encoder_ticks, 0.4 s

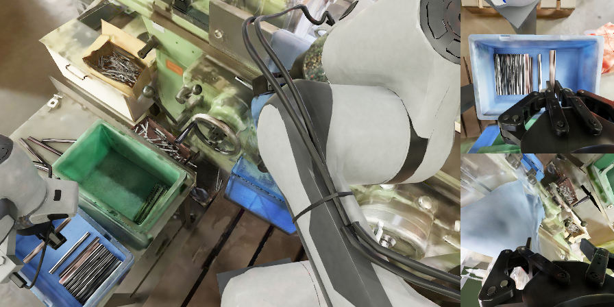R joints -4 -62 -8 -161 -2 127 -10, 350 -360 401, 48 2 -88, -1 100 2, 88. L joints -32 -23 -5 -168 -1 134 12, 223 149 125, -13 16 -98, 76 65 0, 11. Camera 45 -143 848, 39 -18 -90, -21 -97 11
2004,1337,1961,218,2020,3495,1938,88,1682,1784,1989,133,2041,3570,2181,11

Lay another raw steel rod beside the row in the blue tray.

2004,1337,1961,218,2020,3495,1938,88,1704,1973,1988,128,2083,3759,2160,0
